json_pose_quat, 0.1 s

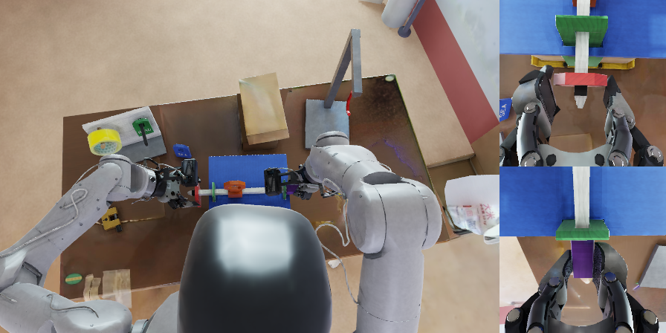R 418 -115 173, -3 23 -97, 99 14 0, 24. L 379 171 158, 13 -71 -69, -98 -18 0, 54. Camera 74 -3 1224, 35 2 -93, 10 -99 1
{"right": {"position": [0.418, -0.115, 0.173], "rotation": [0.088, -0.650, -0.751, -0.076], "gripper": 0.024}, "left": {"position": [0.379, 0.171, 0.158], "rotation": [0.250, 0.706, -0.591, 0.300], "gripper": 0.054}}

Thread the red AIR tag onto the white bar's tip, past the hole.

{"right": {"position": [0.419, -0.114, 0.173], "gripper": 0.000}, "left": {"position": [0.380, 0.161, 0.158], "rotation": [0.252, 0.705, -0.592, 0.299], "gripper": 0.013}}
